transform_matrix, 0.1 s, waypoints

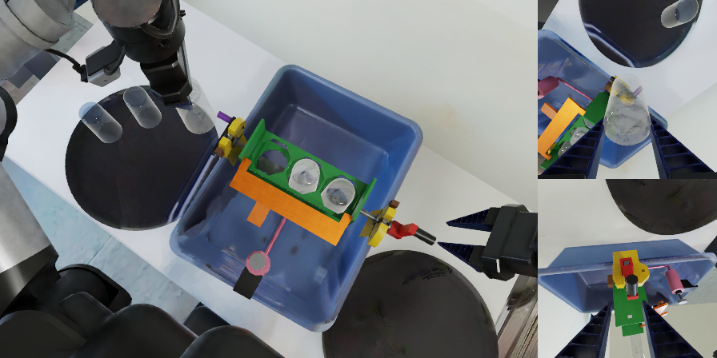R 440 -182 270, -10 50 -86, -99 -7 7, 39. L 372 318 350, 1 -2 -100, 69 72 -1, 52. Camera 190 22 935, 23 16 -96, 57 -82 0
right matrix: 0.028 -0.995 -0.098 0.440 -0.866 -0.073 0.495 -0.182 -0.500 0.071 -0.863 0.270; gripper: 0.039
left matrix: -0.724 0.689 0.010 0.372 0.689 0.724 -0.016 0.318 -0.018 -0.005 -1.000 0.350; gripper: 0.052

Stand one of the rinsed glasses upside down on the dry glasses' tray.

right matrix: 0.032 -0.996 -0.089 0.441 -0.865 -0.072 0.497 -0.182 -0.501 0.061 -0.863 0.269; gripper: 0.040
left matrix: -0.771 0.637 0.000 0.344 0.637 0.771 -0.005 0.367 -0.003 -0.003 -1.000 0.324; gripper: 0.012
